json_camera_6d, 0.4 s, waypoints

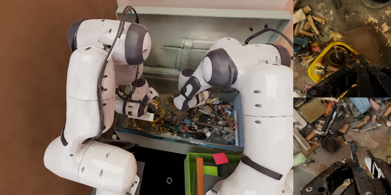R 238 54 1118, 9 52 85, -94 31 -9, 20. L -4 106 1059, 9 52 85, -98 -12 18, 0. Camera 1076, -9 -52 -85
{"right": {"position": [0.238, 0.054, 1.118], "rotation": [0.315, 0.791, -0.525, -0.945, 0.315, -0.093], "gripper": 0.020}, "left": {"position": [-0.004, 0.106, 1.059], "rotation": [-0.190, 0.848, -0.495, -0.978, -0.116, 0.176], "gripper": 0.000}}

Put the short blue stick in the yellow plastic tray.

{"right": {"position": [0.237, 0.061, 1.146], "rotation": [0.324, 0.793, -0.516, -0.941, 0.324, -0.094], "gripper": 0.020}, "left": {"position": [-0.004, 0.106, 1.059], "rotation": [-0.190, 0.847, -0.496, -0.978, -0.116, 0.176], "gripper": 0.000}}
